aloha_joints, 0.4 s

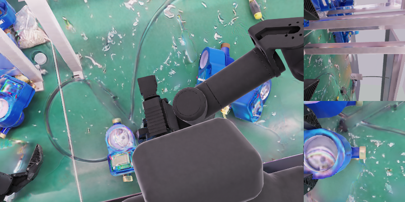R joints -73 -25 115 -120 -152 -15 -71, 223 -10 73, -5 -2 -100, -1 -100 2, 77. L joints 65 80 -6 -98 46 -67 1, 295 337 237, 84 -53 -7, -54 -84 -1, 108. Camera 68 56 1176, 23 -6 -97, -24 -97 0
[1.137, 1.394, -0.110, -1.719, 0.810, -1.167, 0.021, 1.00, -1.277, -0.440, 2.010, -2.103, -2.654, -0.264, -1.244, 0.72]

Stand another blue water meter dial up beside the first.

[1.137, 1.394, -0.110, -1.719, 0.810, -1.167, 0.021, 1.00, -1.284, -0.438, 2.023, -2.099, -2.663, -0.271, -1.223, 0.90]
